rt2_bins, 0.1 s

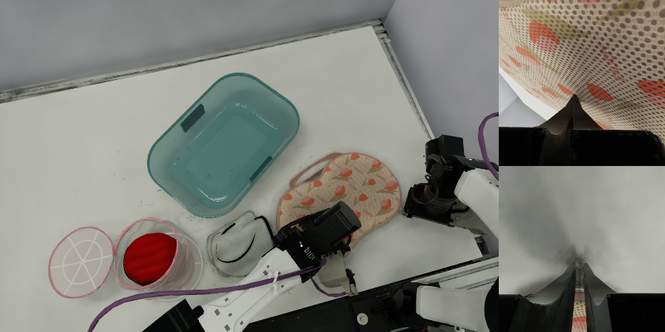R 194 -415 18, -20 -23 -95, -81 59 2, 9. L 233 -219 38, 15 -56 -82, -1 83 -56, 0. Camera 141 -3 792, 32 -8 -94, -25 -97 0

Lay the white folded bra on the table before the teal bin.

0 137 125 128 128 128 146 255 128 128 128 128 128 128 255
